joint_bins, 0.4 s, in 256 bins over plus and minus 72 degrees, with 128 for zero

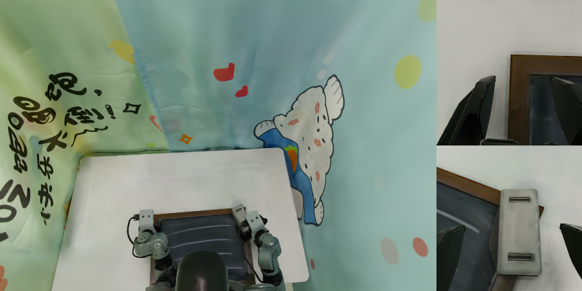R joints -13 -18 -5 -51 -13 84 53, 251 -143 80, 64 38 -67, 46 -89 -7, 80. L joints -27 3 15 -28 91 86 -91, 262 225 49, 60 3 -80, 4 -100 0, 48. Camera 69 -15 1066, 47 -3 -88, -3 -100 2

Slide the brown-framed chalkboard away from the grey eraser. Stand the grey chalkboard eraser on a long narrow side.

128 128 129 128 127 128 127 255 127 124 132 128 130 122 128 155
